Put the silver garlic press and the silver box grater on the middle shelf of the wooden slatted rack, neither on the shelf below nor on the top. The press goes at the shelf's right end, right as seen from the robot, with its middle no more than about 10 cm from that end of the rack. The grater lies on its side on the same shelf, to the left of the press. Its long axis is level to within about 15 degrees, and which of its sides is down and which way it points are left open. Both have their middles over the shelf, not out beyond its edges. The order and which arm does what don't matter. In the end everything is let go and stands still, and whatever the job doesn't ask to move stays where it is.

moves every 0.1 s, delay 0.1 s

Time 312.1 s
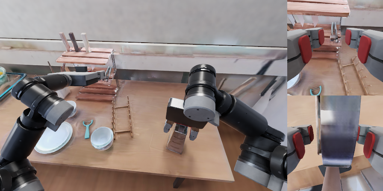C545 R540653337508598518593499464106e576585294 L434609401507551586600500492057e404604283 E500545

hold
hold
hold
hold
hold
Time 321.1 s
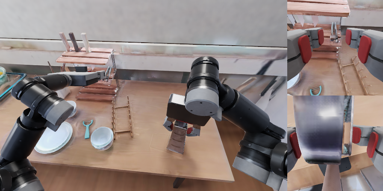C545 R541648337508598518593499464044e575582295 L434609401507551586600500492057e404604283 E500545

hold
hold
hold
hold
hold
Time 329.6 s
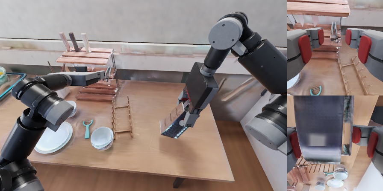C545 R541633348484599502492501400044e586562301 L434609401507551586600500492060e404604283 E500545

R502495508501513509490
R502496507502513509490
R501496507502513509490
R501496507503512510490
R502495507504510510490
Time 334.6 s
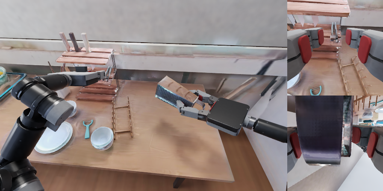C545 R543622367427523565434499425044e592623251 L434609401507551586600500492060e404604283 E500545

hold
hold
hold
hold
hold
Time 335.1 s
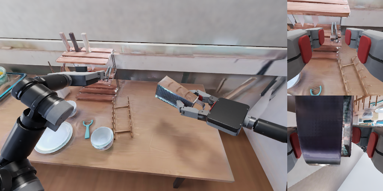C545 R543622367427523565434499425044e592623251 L434609401507551586600500492058e404604283 E500545

hold
hold
hold
hold
hold
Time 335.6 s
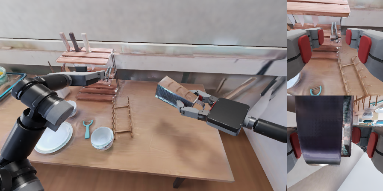C545 R543622367427523565434499425044e592623251 L434609401507551586600500492059e404604283 E500545

hold
hold
hold
hold
hold
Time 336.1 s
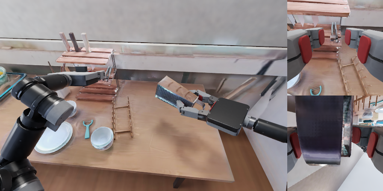C545 R543622367427523565434499425044e592623251 L434609401507551586600500492058e404604283 E500545

hold
hold
hold
hold
hold
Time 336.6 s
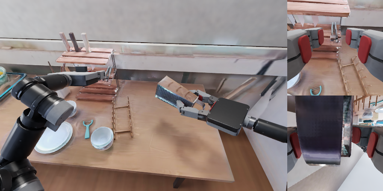C545 R543622367427523565434499425044e592623251 L434609401507551586600500492059e404604283 E500545

hold
hold
hold
hold
hold
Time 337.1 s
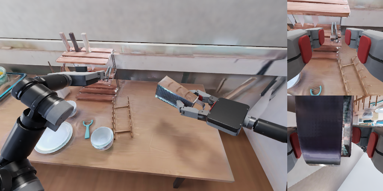C545 R543622367427523565434499425044e592623251 L434609401507551586600500492059e404604283 E500545

hold
hold
hold
hold
hold
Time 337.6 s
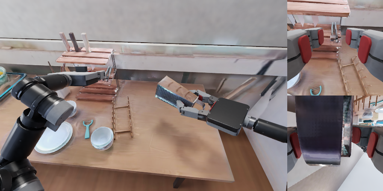C545 R543622367427523565434499425044e592623251 L434609401507551586600500492059e404604283 E500545

hold
hold
hold
hold
hold
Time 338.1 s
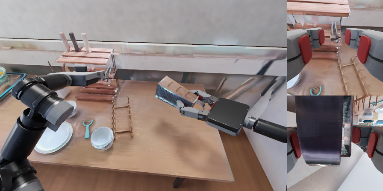C545 R543622367427523565434499425044e592623251 L434609401507551586600500492060e404604283 E500545

hold
hold
hold
hold
hold
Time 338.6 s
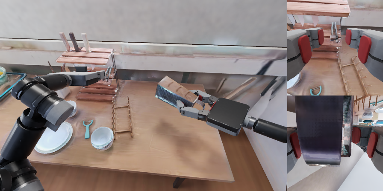C545 R543622367427523565434499425044e592623251 L434609401507551586600500492057e404604283 E500545

hold
hold
hold
hold
hold
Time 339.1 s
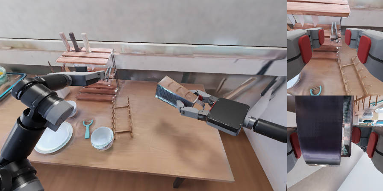C545 R543622367427523565434499425044e592623251 L434609401507551586600500492060e404604283 E500545

hold
hold
B502504504
B503509509
B505513513
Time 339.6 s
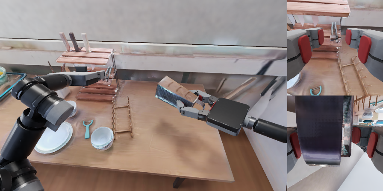C545 R542622367427523565434499425044e591623252 L433609401507551586600500492056e403604282 E500545

B507517514
B507518516
B508518517
B508518517
B508518517
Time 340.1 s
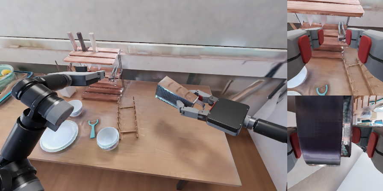C545 R543624366426523564434499425044e594625251 L434611399506551586600500493060e406606280 E500545

B508518517
B508518517
B507518517
B507518517
B507518517
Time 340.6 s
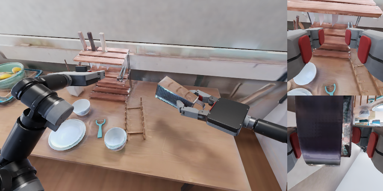C546 R546623365426523563435499424044e597624250 L436610397505551586600500494058e409605279 E500545

B508518517
B508518517
B508518517
B508518517
B508518517
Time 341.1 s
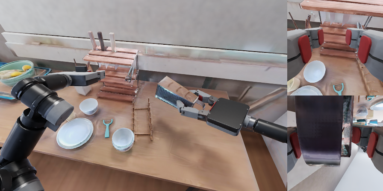C545 R538620370426523564434499425044e589621255 L428607403506551586600500493060e400602284 E500545

B508518518
B508518518
B508518517
B508518517
B508518517
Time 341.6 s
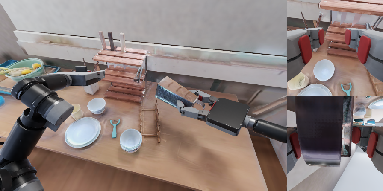C545 R541621365428523565433499426044e590622248 L432608399508551586600500491059e402603282 E500545

B507518517
B507518517
B507518517
B508518517
B508518517
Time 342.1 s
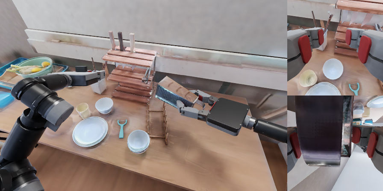C544 R541621372427523564434499425044e591622257 L431608405506551586600500492059e402603287 E500545

B508518518
B508518517
B508518517
B508518517
B508518517
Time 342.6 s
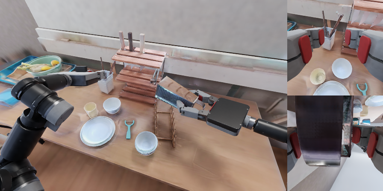C545 R544619363427523565433499426044e594620247 L436606397507551586600500491059e406601279 E500545

B508518518
B508518517
B508518518
B508518517
B508518517
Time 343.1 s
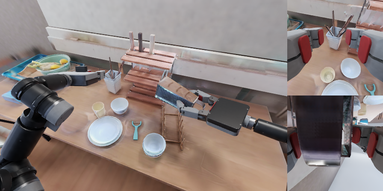C545 R544622368427523564434499425044e594623253 L435609402506551586600500492058e406604283 E500545

B508518517
B508518517
B508518517
B507518517
B507518517
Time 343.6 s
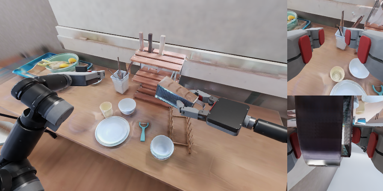C545 R543620367427523565433499425044e593621252 L434607401507551586600500492060e405602284 E500545

B507518518
B507518517
B507518517
B506518517
B506518517
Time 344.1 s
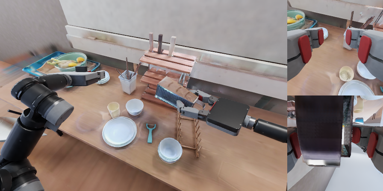C545 R544621364427523565433499425044e594622248 L435608398507551586600500492058e406603280 E500545

B506519518
B506519518
B506519517
B506519517
B506518517
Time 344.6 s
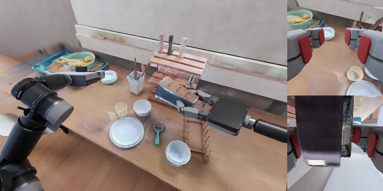C545 R543620366427523564434499425044e593620250 L434607400507551586600500492060e405601282 E500545

B504514513
B503509508
hold
hold
hold
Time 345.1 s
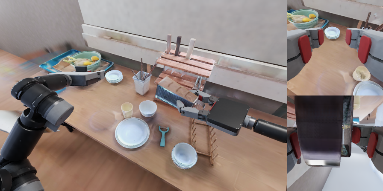C545 R548620367427523565434499425044e597621251 L438607401507551586600500492059e409602283 E500545

hold
hold
hold
hold
hold
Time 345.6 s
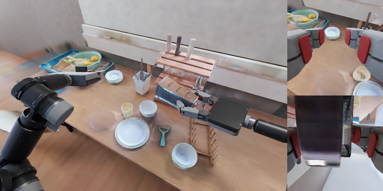C545 R548620367427523565434499425044e597621251 L439607401507551586600500492060e409602283 E500545

hold
hold
hold
hold
hold
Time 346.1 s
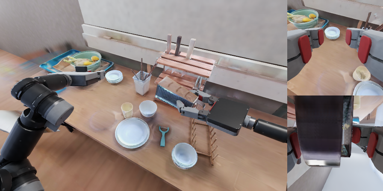C545 R548620367427523565434499425044e597621251 L439607401507551586600500492057e409602283 E500545

hold
hold
hold
hold
hold
